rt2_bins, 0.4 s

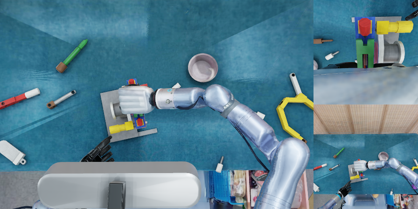R 400 36 192, 0 0 -100, -21 98 0, 27, tips -16 94 115, -33 112 141, -35 76 91, -47 74 74, -61 70 60. L 286 129 112, 88 -42 19, 22 1 -98, 44, tips 11 91 125, 30 123 148, 31 83 91, 43 84 73, 56 79 58. Camera 235 -33 1152, 16 0 -99, 1 -100 0

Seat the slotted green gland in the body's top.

0 128 128 128 128 127 128 255 128 128 128 128 128 128 128 128 128 128 128 128 128 128 128 128 128 128 128 128 128 128 128 128 128 128 128 128 128 128 128 128 128 128 128 128 128
